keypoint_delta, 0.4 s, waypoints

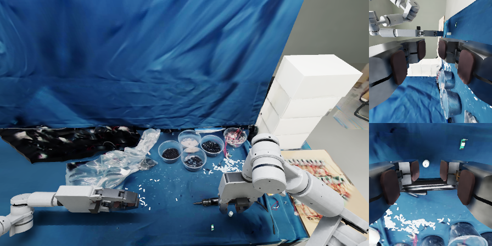R 220 793 287, 1 100 0, -100 1 -3, 51. L -176 715 288, 100 1 0, -1 100 0, 36. Base. Camera 864, 2 70 72, 100 -2 0

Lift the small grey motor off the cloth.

R507501497492500500501499501 L500500499500496502500505503 B500500500
